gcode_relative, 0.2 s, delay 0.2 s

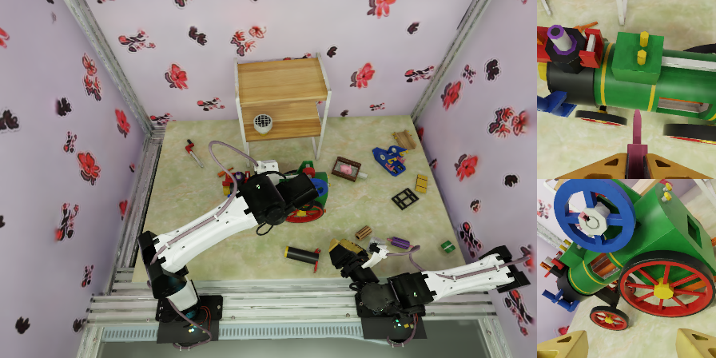R 134 -140 188, 90 42 -12, 22 -68 -70, 46. L 245 61 278, 64 11 -76, 13 -99 -4, 9. Camera -129 44 961, 53 1 -85, -1 -100 -2

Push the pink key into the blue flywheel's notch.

T1 G91 G1 X0.0 Y0.0 Z0.0 A0.0 B0.0 C0.0 S46.8
T2 G91 G1 X-5.3 Y-20.2 Z-6.5 A-0.2 B-0.1 C-1.4 S0.0
